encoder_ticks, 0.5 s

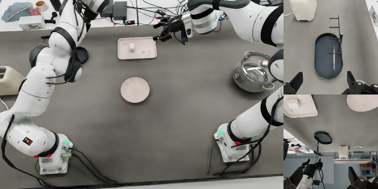R joints 17 4 11 -119 77 135 72, 521 -85 370, 10 86 -50, -99 12 0, 89. L joints -34 59 21 -37 18 77 -113, 694 360 275, -5 64 -77, 100 7 0, 88. Camera -202 19 1081, 44 -2 -90, -6 -100 -1
2240,2095,2172,692,2929,3587,2866,89,1657,2717,2291,1623,2252,2927,765,88

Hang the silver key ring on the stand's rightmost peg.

done
